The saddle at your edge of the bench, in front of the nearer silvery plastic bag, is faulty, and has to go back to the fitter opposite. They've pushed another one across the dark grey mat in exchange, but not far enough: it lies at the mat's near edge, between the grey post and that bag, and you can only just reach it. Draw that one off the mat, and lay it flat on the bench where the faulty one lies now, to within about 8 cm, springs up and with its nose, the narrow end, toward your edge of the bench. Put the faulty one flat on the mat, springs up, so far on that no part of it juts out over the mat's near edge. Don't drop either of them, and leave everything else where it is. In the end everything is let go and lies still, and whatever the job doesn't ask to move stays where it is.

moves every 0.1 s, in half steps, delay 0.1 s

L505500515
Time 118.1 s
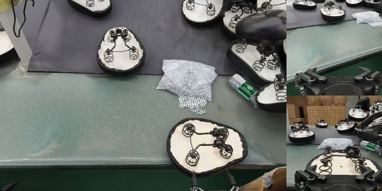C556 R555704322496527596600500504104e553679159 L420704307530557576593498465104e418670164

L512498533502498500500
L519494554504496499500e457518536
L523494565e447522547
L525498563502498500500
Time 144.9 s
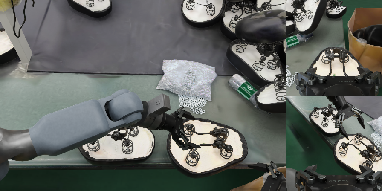C556 R568682305447574542561499579104e627620186 L552697347579562504506499400103e412640304

L508508497
L502508500e501488504
Re500488500 L498508500e499488504
Re500488500 L496504503
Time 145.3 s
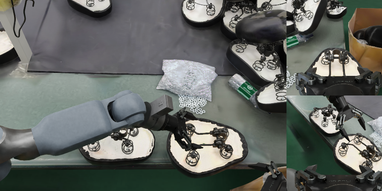C556 R568682306447573542561499579104e627620187 L553698347579562504506498400103e413640305

hold
hold
hold
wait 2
L506512499502500500481
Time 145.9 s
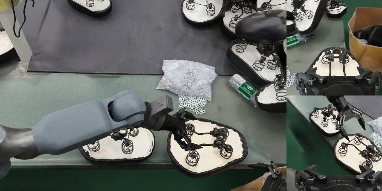C556 R568682305447574542561499579104e627619187 L553698347578562504506499400103e414640305

L512526498500500500481
L521542494498500500480
L523548494498500500490
L520540497500500500495
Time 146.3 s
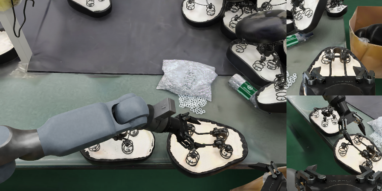C556 R568682305447574542561499579104e627619187 L557704347579562504506499400080e416641306

L518530499
L518522499e523498506
L518520497e522494509
L512514502
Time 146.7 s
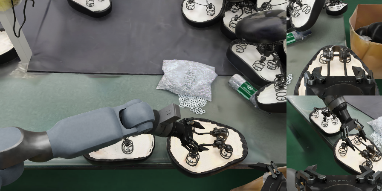C556 R568682305447574542561499579104e627619187 L560709346579562504506499400078e420643306

L511508504
L508506501
L508508499
L510510498
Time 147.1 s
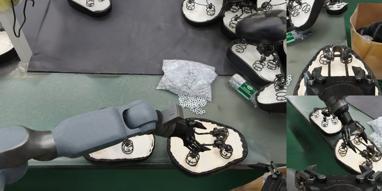C556 R568682305447574542561499579104e627619187 L562710347579562505506500400078e423643307

L510512496
L508512497
L504508497498502500460
L502506498498502500460
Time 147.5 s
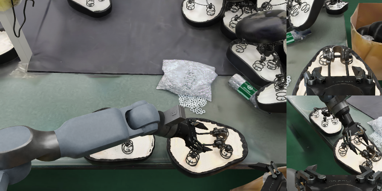C556 R568682305447574542561499579104e627619187 L563711347579562504506499400069e424643307

L500504500500500500460
L500502500500500500460
L500502500500500500460
L500502500500500500460
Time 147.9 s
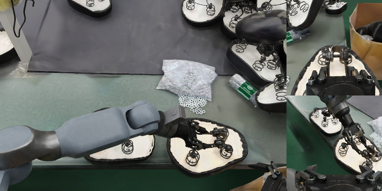C556 R568682305447574542561499579104e627619187 L563711347579562503505499400050e424643307

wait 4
L500492500
L500480500
L500456502
L501432506500498500490
L506414525501494496490
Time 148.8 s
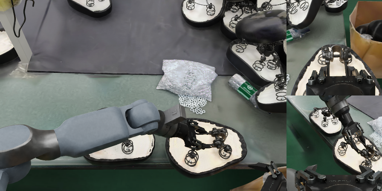C556 R568682305447574542561499579104e627619187 L561710347576565503506498400050e424641307

L513402542503490493490
L510420537503490493490
L505434544503488495490
Re500486500 L505436552501486496490e504464512
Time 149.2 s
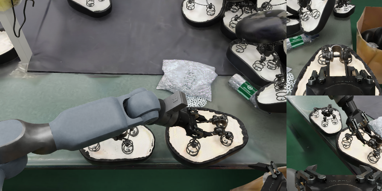C556 R568682305447574542561499579104e627618187 L561699354576564510514498401050e423637309

Re502484500 L507428566503484495490e508458513
L508438549505490495490
L500452547501488496490
L493452554499484496490
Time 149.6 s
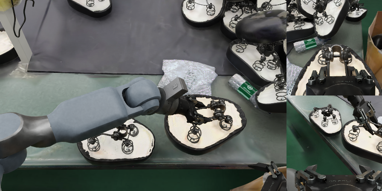C556 R568683305447574542561499579104e627617187 L560693364575564517524498403050e424632310

L490442573503480495490e501464508
L498446549503488493490e501456508
L489458544505490495490
L476470553501486496490
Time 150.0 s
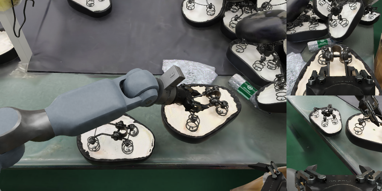C556 R568682305447574542561499579104e627617187 L558688374573563525534498406050e423629311

L465468569502480498490
L476466553503486495490
L481464546503488495490e494470503
Re500486500 L478466550503486495490e497466505
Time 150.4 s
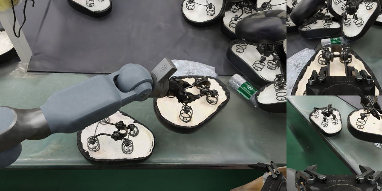C556 R568682305447574542561499579104e627617187 L551688384570564533544498410050e422628311

Re500486500 L465466569506482497490
R502504498 L475466555503486495490
L476468551503488495490
L475466555503486495490e500478502
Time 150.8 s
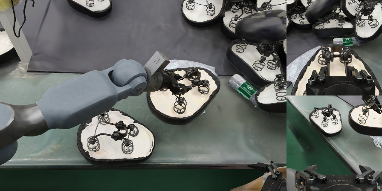C556 R568683305447574542561499579104e627615187 L543688394565564540553499415050e421625311

L467464568503480495490e501474504
L474464553504486497490
R493500505 L475468547503488495490
R486500511500498498500 L468472548503486495490
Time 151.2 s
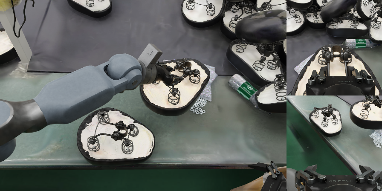C556 R568682306447574542561499579104e628615188 L537687403561564547562499421050e421623311

R480500514497496496500 L455476560503480495490
R485500509 L467476546503486495490
R473498519499494496500 L468480538503488495490e494480501
R461498531499492494500 L462482539503486495490e490482500
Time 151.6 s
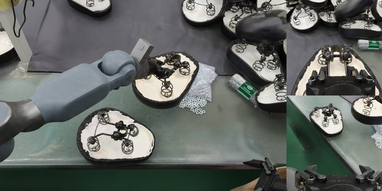C556 R564683309448576540559499581104e629614195 L528688411556564553570498429050e420623311

R449496535497490494500 L445482550504482497490
R467498524497494496500 L457476546506486497490
R464498528499492494500 L462480541503486495490
R454500538497490492500 L462484539503486495490
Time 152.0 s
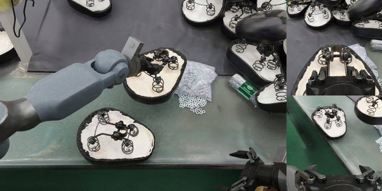C556 R556683314449578535555498584104e631612208 L518689419549564559577500436050e418623310

R439496545496488490500 L449486545503482495490
R463496533499494494500 L460480539503486495490
R461496533499492494500 L460480539503486495490e496488501
R454500540497490492500 L459482543503486495490e500490500
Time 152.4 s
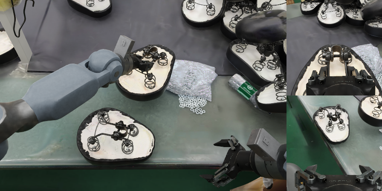C556 R546683322450581530549498587104e631608225 L508692425543564564583498445050e417624310

R441498544496488490500 L445484550506484497490
R465498532497494494500 L458478541506486497490
R463500533499492492500 L460484537504486497490
R454504538497492492500 L458486540503486495490
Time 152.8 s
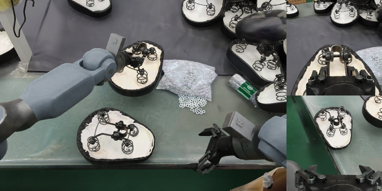C556 R537683329453584525543498590104e627603242 L498693432536564568588500453050e417624310

R440500542496490490500 L447490545503482495490
R468502530499494494500e465454559 L461486535504488497490
R466504526499494494500 L461486531504488497490
R454512530497496492500 L457488532503488495490
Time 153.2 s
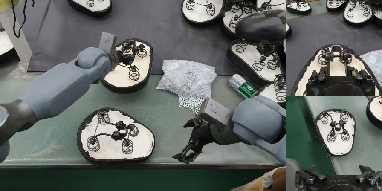C556 R527684335455587521538497593104e619595258 L489696437530564571592500462050e418626310

R437510535497492492500 L442496538504484497490
R439514533497492494500e433454572 L434496542506482497490
R439514533497494496500e426446567 L436496541506484497490
R447516533499494492500 L443496536503486495490
